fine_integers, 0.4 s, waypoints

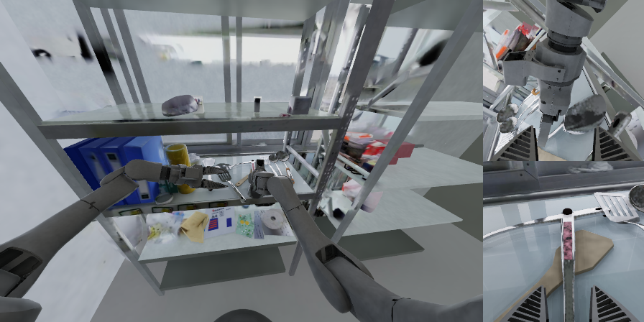R 751 -70 31, 85 2 -52, -1 -100 -5, 44. L 567 94 143, 36 -85 -39, -69 4 -72, 57. Base. Camera 51 22 541, 87 -1 -50, -1 -100 1
75141,-7028,3126,-27098,527,-15120,4412,56656,9388,14255,12685,-21523,16440,5692,0,0,0

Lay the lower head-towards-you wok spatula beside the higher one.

75445,-7028,2061,-27075,608,-15079,0,56654,9382,14261,12685,-21520,16431,5812,0,0,1
